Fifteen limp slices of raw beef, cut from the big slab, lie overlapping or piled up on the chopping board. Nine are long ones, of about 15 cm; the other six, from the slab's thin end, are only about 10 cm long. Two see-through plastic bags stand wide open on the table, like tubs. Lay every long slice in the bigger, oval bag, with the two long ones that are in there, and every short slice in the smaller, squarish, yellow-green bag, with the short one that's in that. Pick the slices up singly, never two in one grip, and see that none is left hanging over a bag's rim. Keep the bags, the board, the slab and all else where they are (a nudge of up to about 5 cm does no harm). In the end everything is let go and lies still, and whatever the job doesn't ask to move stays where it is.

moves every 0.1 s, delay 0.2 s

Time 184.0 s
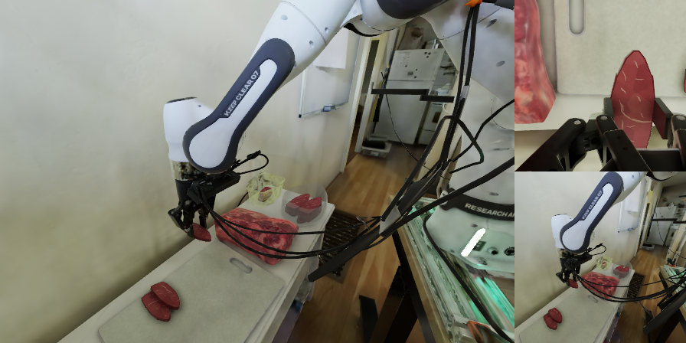C524 R464601368499600498442498418042e561467362

R506492500
R505494500
R503497500
hold
hold
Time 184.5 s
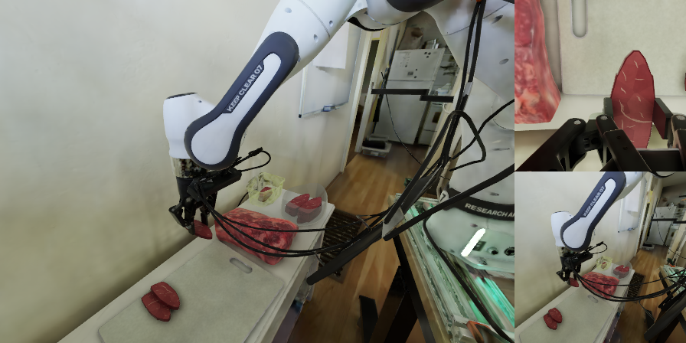C524 R465598368500600500440500420042e562466361

R499502501
R498502500
R498501500
R498501500
R498501500
R498501500
R498501500
R498501499
R502501507500501500490
R505501514500503500490
R516501535500510500490
R527501553499516500490
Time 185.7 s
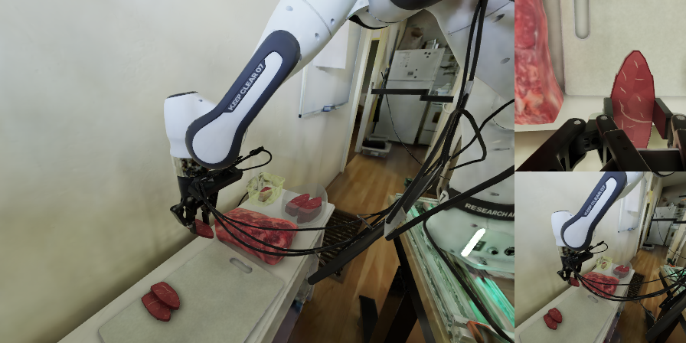C524 R466598370501600501440501420042e563465362

R537500570499524501490
R543497578498530502490
R546495579498535502490
R547494576498538502490
R546493574498540503490
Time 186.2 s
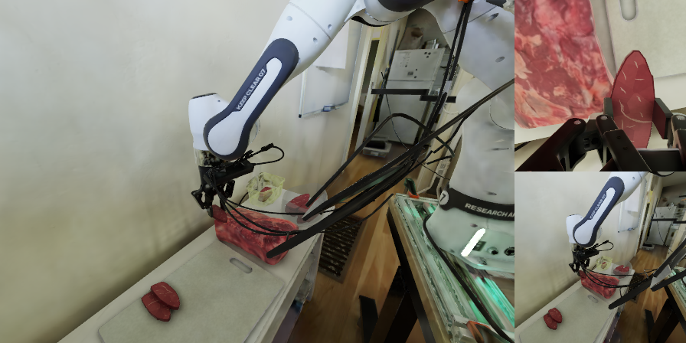C524 R476600393502600502422503437042e565463368

R544494572499541503490
R544495573499541503490
R543496573499541503490
R541496574499540503490
R540497575499539503490
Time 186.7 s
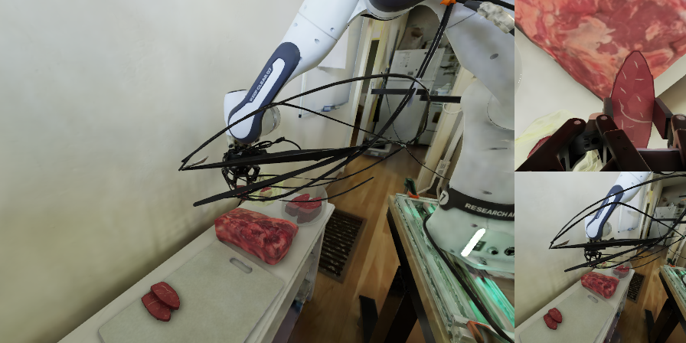C524 R495599428503600501401503488042e571460378

R539498575499537503490
R537501575499534502490
R529516564499528502490
R520531554499522502490
R508551534499514501490
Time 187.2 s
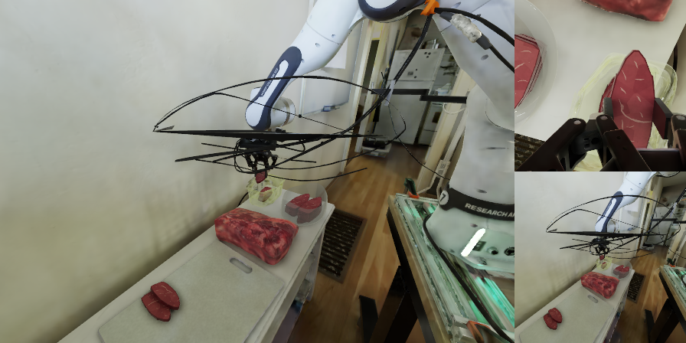C524 R513598458501600501405501532042e574462387

R498565520499508501490
R490562510500504502490
R487554505500502502490
R487540505500502503490
R487528506500502503490
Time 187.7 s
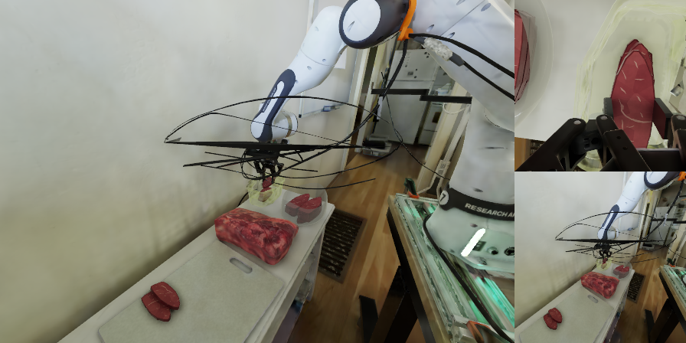C524 R519616466503600500409503542042e571471395

R488516507500502504490
R489509506500502504490
R490505505499502504490
R491504504499502504490
R492505503499501503490
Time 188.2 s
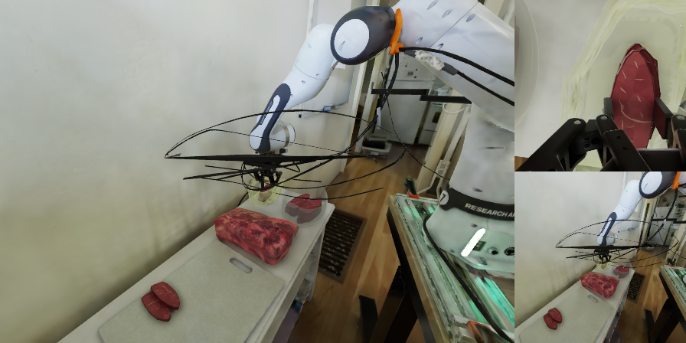C524 R518622466503600501409503542042e568478396

R493505502499501503490
R494505502499501502514
R496504502500500502511
R498503502500499501511
R499501501500499501505
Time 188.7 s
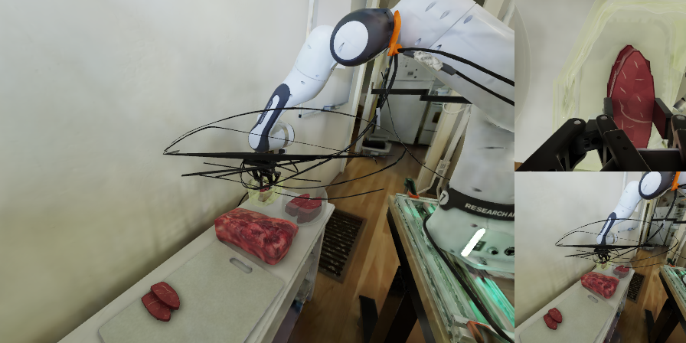C524 R516622467501600500410501544048e569479397

hold
hold
hold
hold
hold
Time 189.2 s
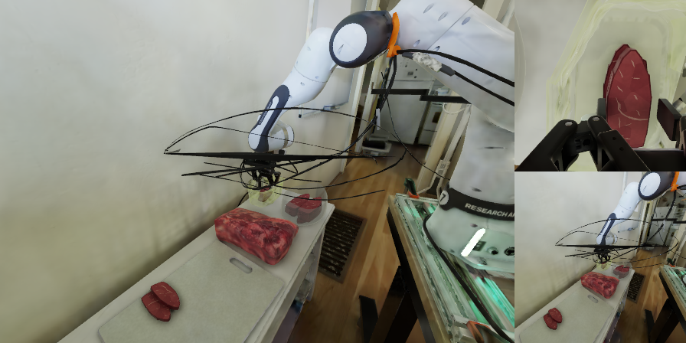C524 R515623467500600500410500544053e569479398

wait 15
R501491499
R501482499
R500459497
R500439494
R494431475499497499535
R488432457499495498535
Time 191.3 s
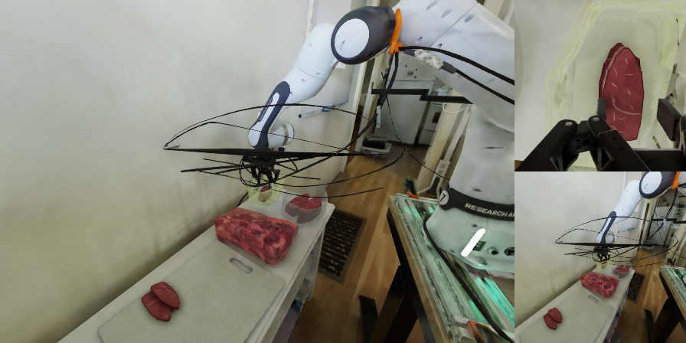C524 R513616468498600500410498544053e570474396

R479450434499489499533
R473469419499485499525
R470487411499482500516
R468496411500479501508
R467499416501476503500
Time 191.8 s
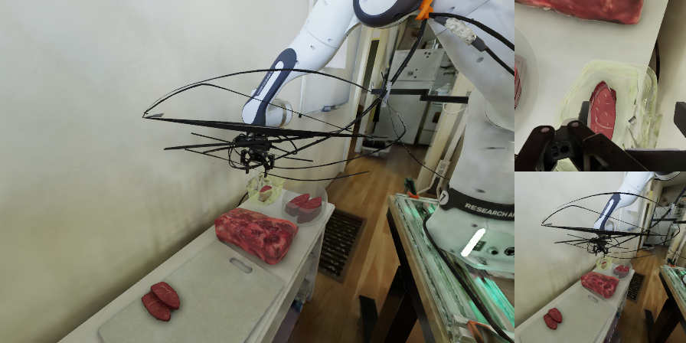C524 R503599450495600498406496533084e573461387

R466499419501473504500
R465498422501472505500
R464497423501471505500
R463496424501470506500
R462497424501469506500
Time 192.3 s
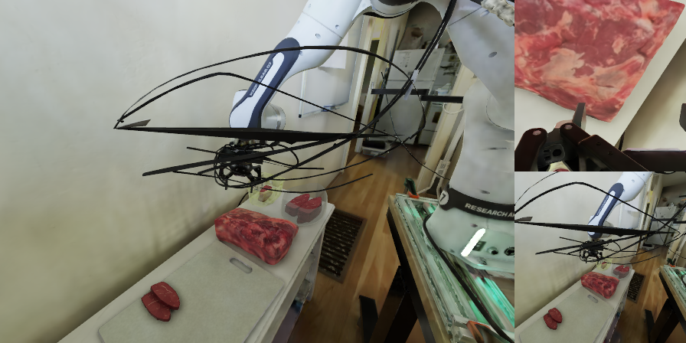C524 R486599412489599493401489498088e572458376

R461498424501469506500
R460499424501469506500
R456501425500470506500
R452504425500471506500
R449511427501472506500
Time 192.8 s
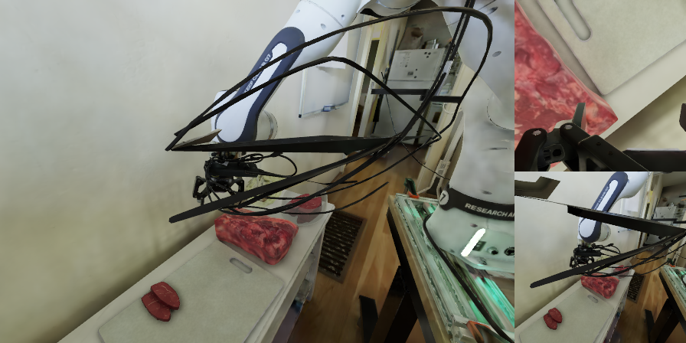C524 R472596378484598486411480460088e569459370

R448518427501473505500
R450536432501475505500
R452551437500476504500
R461570457500480503500
R468583474500483503500
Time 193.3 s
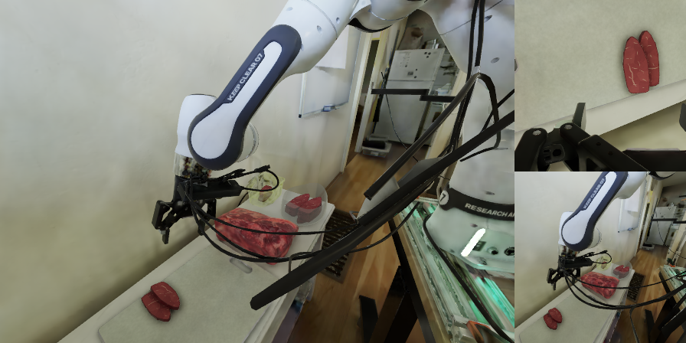C524 R457599347482596478432472433088e562468365

R475579492501489502500
R479570501501494502500
R482552503502497502500
R484536503
R487522502
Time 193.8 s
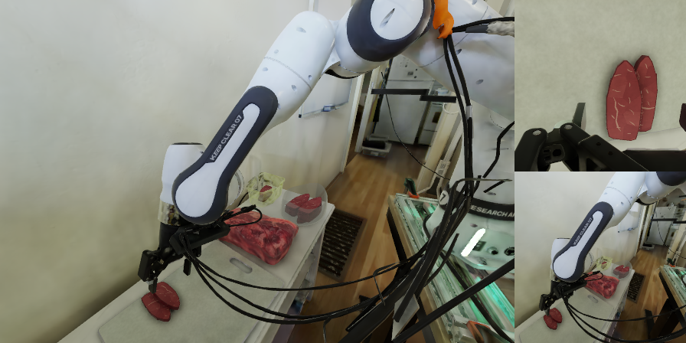C524 R452623340484595475443470424088e553486363

R489513502
R491509502
R493509502
R495510503
R497511503
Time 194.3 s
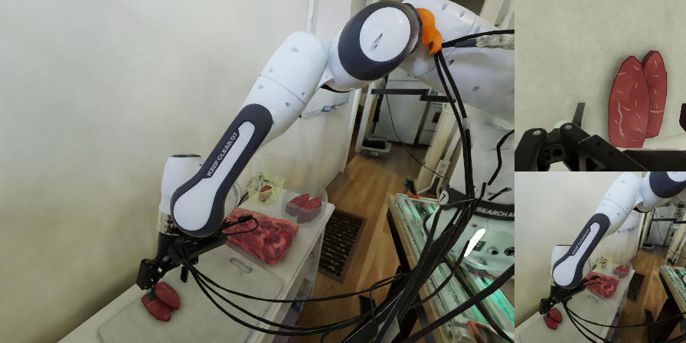C524 R449626340482595475443469424088e552492363

R498510503
R498508503
R499504502
hold
hold
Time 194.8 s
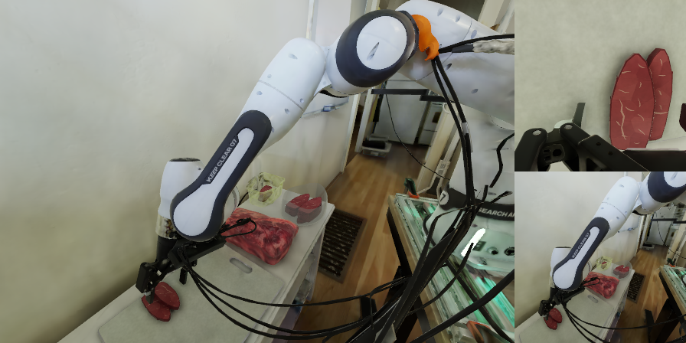C524 R449629340482595476445470422088e551495363

R501498501
R502498501
R502498501
R503498500
R502498500
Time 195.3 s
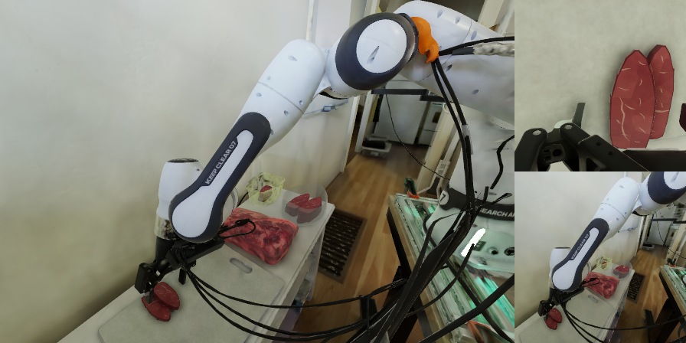C524 R448629340482596476444471423088e551495362

R502498500
R502498500
R502498500
R502498500500500499491
R501498499500500499491
R501498499500500500460
R500499500500500500460
R501500500500500500460
R501500500500500500460
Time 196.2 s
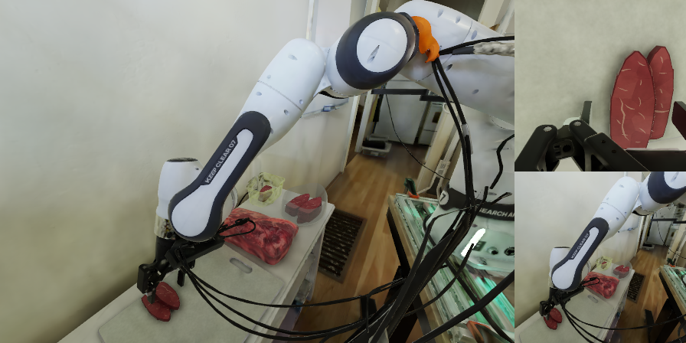C524 R448629340483596476443471423068e551495362

R501500500500500500469
R501500500500500500478
R501500500500500500486
R501500500500500500486
R501500500500500500486
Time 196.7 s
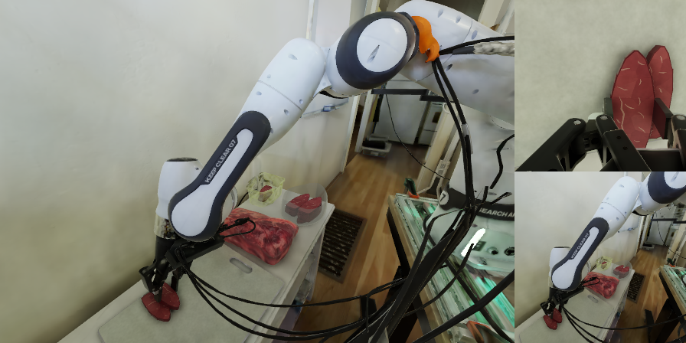C524 R448629340483596476443471423042e551495362

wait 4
R501494501
R501488502
R503470505501500499490
R504453508
R510436517507500495490
R517425524511500491490
R525431537515500488490
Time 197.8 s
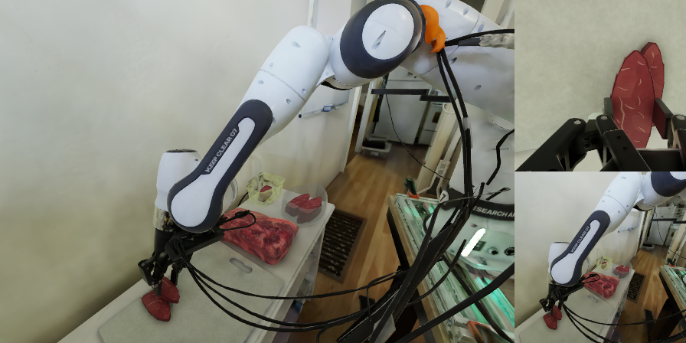C524 R449619342484596478443473422042e553487362

R531442544516500488490
R531464545514500490490
R529483542511500492490
R522497530507500495490
R515503519504499497490
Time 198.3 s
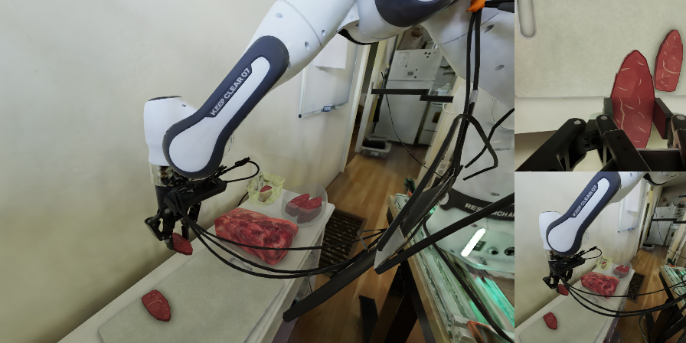C524 R458598359498600496441496420042e559471359

R507503506
R502501499
R498499495
R496498495
R496498495
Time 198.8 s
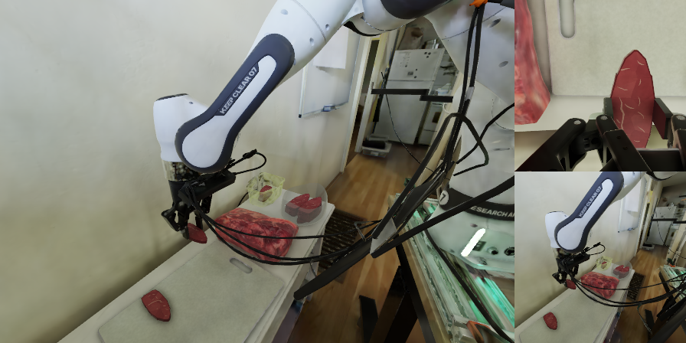C524 R462599365501600500440500420042e561468359

R496498495
R496499495
R496499496
R497500498
R497500500
R497501500
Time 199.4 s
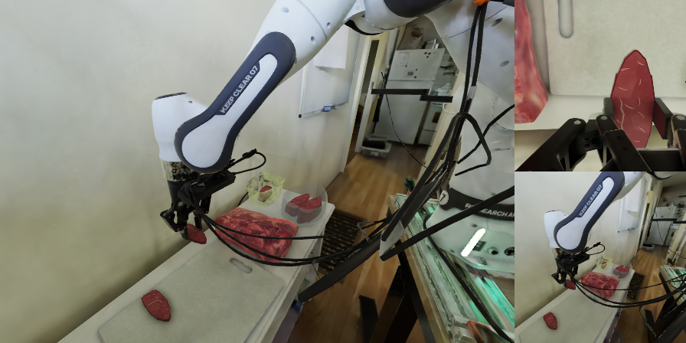C524 R462599363501600500441501419042e561468359

R497501500
R497501500
R497501500
R498501501
R498501501
R499502501
R499502501
R499502500
R499502500
R499502500
R499502500
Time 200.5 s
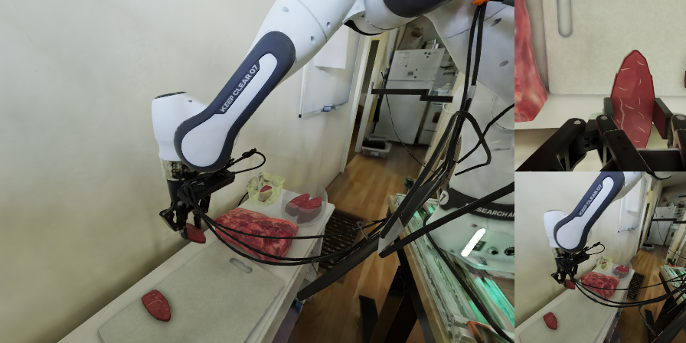C524 R462598363500600500441500419042e561468360

R503502508500502500490
R507501516500504500490
R518501537500511500490
R530500555500517500490
R542499571500525500490
R551496579500531500490
R556491580499535500490
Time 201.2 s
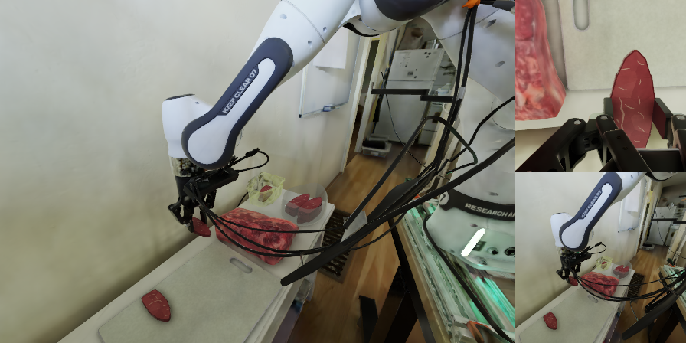C524 R466601378501600501432501427042e562467364

R557489578499538501490
R557488575499541501490
R556489573499542501490
R555490572499543501490
R553491572499543501490
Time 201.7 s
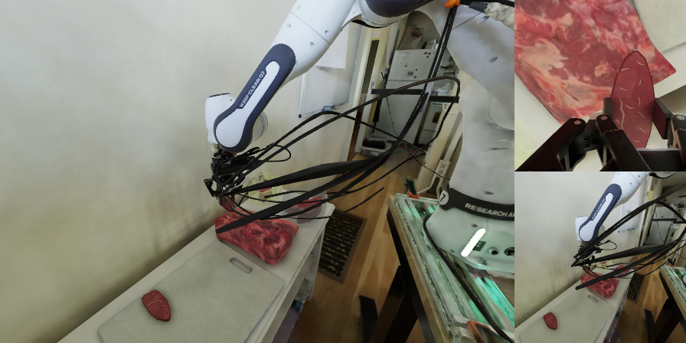C524 R481601409501600501409501459042e567463374

R552491573500542501490
R551492574500541501490
R549492574500539502490
R548493574499537502490
R541504566499532501490
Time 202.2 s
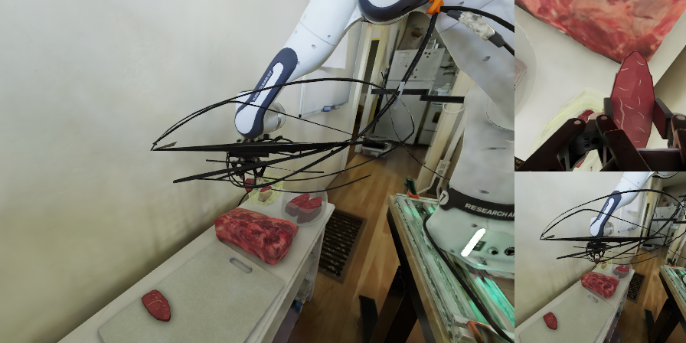C524 R502600445501600501401501512042e571462384

R534516558499527501490
R520536538498518500490
R509553522498512500490
R499554509499507500490
R493548503500505501490
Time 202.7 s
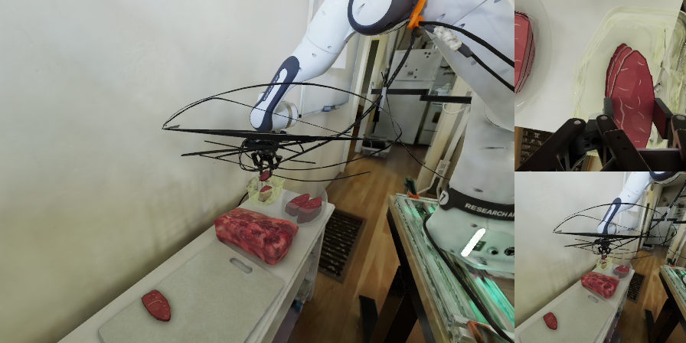C524 R517606466501600500408501540042e573467393

R491535501500504502490
R491523502500504502490
R493510503500504502490
R494502503500504502490
R495498502500504502490
